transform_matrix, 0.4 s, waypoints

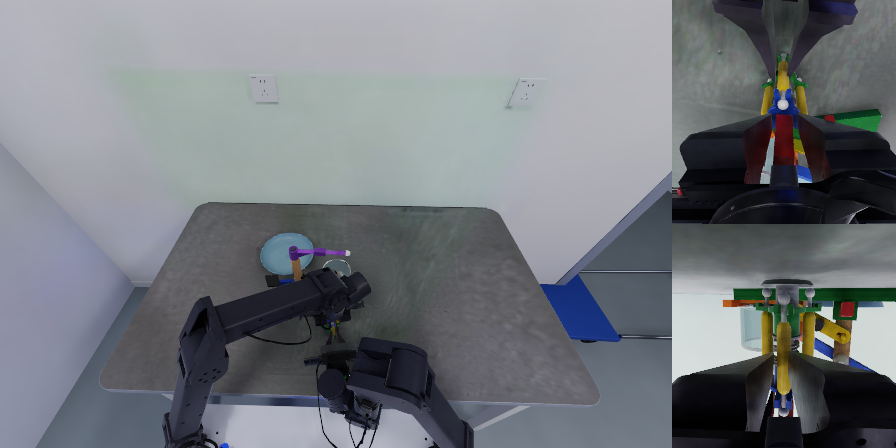R 261 -25 62, 98 13 -16, -13 99 -1, 10. L 289 -19 110, 29 5 -96, -19 98 -1, 21. Camera -75 -39 849, 70 1 -71, 2 -100 0
right matrix: -0.157 -0.129 0.979 0.261 -0.030 0.992 0.126 -0.025 -0.987 -0.010 -0.160 0.062; gripper: 0.010
left matrix: -0.937 -0.193 0.290 0.289 -0.188 0.981 0.047 -0.019 -0.294 -0.010 -0.956 0.110; gripper: 0.021

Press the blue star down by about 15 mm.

right matrix: -0.168 -0.125 0.978 0.264 -0.034 0.992 0.121 -0.025 -0.985 -0.013 -0.171 0.062; gripper: 0.004
left matrix: -0.940 -0.197 0.280 0.289 -0.189 0.980 0.054 -0.019 -0.285 -0.002 -0.959 0.110; gripper: 0.022
